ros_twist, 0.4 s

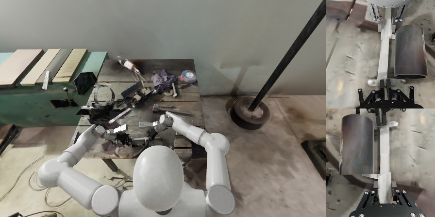R 469 125 17, -6 56 -83, 99 12 1, 24. L 450 261 12, 16 -69 -71, -97 -23 0, 4. Camera -87 -14 1081, 62 2 -79, 2 -100 -2

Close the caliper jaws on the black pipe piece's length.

right_twist: {linear: {x: 0.012, y: -0.012, z: 0.002}, angular: {x: -0.01, y: 0.01, z: -0.01}}
right_gripper: {position: 0.048}
left_twist: {linear: {x: 0.002, y: 0.002, z: 0.008}, angular: {x: 0.00, y: -0.01, z: 0.00}}
left_gripper: {position: 0.046}
